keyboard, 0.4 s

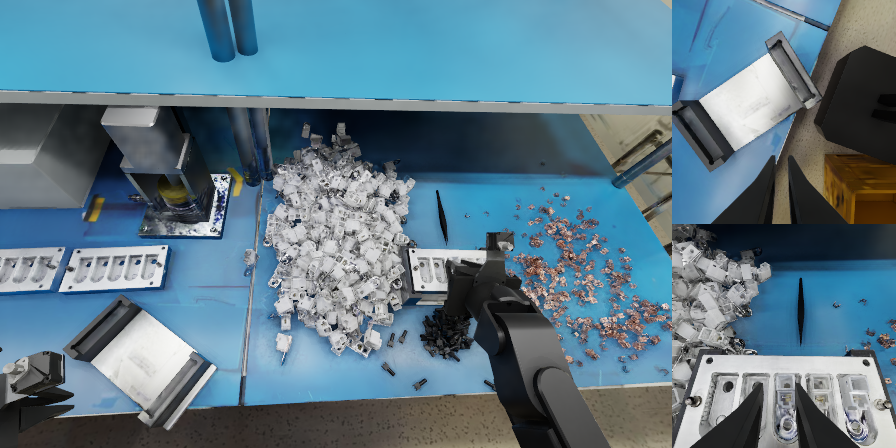R 247 479 207, -3 60 80, 100 2 3, 24. L -273 420 1, 31 94 14, 41 0 -91, 9. Camera 553, 7 86 51, 100 -8 0

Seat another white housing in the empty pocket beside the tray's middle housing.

R> a3 r8 x1 L> x1
